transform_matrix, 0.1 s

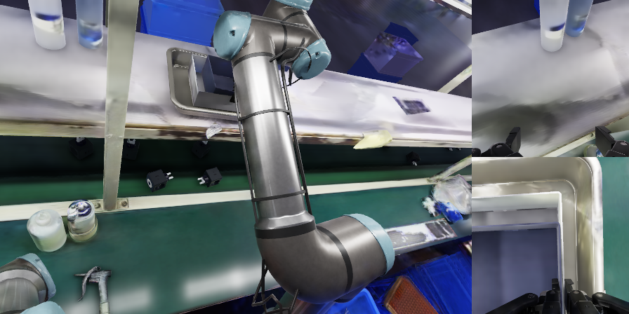R 611 -158 475, 8 2 -100, -96 -26 -8, 9. L 376 360 564, 47 -3 -88, -2 -100 3, 88. Camera -3 -12 949, 62 -26 -74, 6 -92 38
right matrix: 0.262 -0.962 0.080 0.611 -0.965 -0.261 0.024 -0.158 -0.003 -0.084 -0.996 0.475; gripper: 0.009
left matrix: 0.884 -0.020 0.468 0.376 -0.005 -0.999 -0.032 0.360 0.468 0.026 -0.883 0.564; gripper: 0.088

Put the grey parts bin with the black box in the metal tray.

right matrix: 0.263 -0.961 0.079 0.612 -0.965 -0.262 0.024 -0.157 -0.003 -0.082 -0.997 0.470; gripper: 0.000
